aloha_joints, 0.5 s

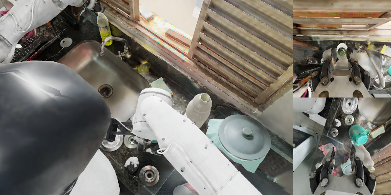R joints 50 -57 -16 -121 27 -41 73, 248 -60 459, -7 12 -99, 85 53 0, 48. L joints 15 -28 -34 -73 14 7 -63, 589 477 389, 57 2 -82, 3 -100 0, 26. Camera 125 -183 1179, 31 26 -92, 64 -77 0
[0.269, -0.486, -0.593, -1.268, 0.238, 0.128, -1.108, 0.22, 0.870, -0.993, -0.282, -2.104, 0.465, -0.709, 1.280, 0.40]

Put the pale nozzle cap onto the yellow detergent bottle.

[0.285, -0.486, -0.590, -1.269, 0.238, 0.128, -1.093, 0.00, 0.870, -0.993, -0.282, -2.104, 0.465, -0.709, 1.280, 0.40]
